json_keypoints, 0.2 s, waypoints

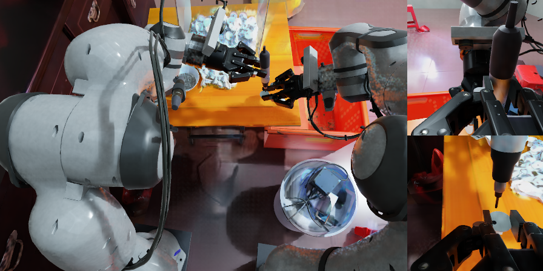R 538 -85 568, 0 86 -52, 100 0 0, 30. L 533 -56 698, -9 -98 -19, -100 9 1, 26. Camera 65 1 1310, 37 12 -92, 15 -99 -7
{"right": {"points": [537.9, -188.0, 630.1, 513.5, -85.3, 567.9, 563.1, -85.5, 567.9]}, "left": {"points": [543.8, 61.1, 721.6, 510.4, -54.2, 698.5, 556.4, -58.1, 698.0]}}

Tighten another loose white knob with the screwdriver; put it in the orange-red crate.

{"right": {"points": [539.4, -188.0, 628.7, 529.5, -85.3, 566.7, 549.8, -85.3, 566.7]}, "left": {"points": [543.4, 60.2, 709.4, 523.4, -56.3, 686.4, 543.3, -58.0, 686.5]}}
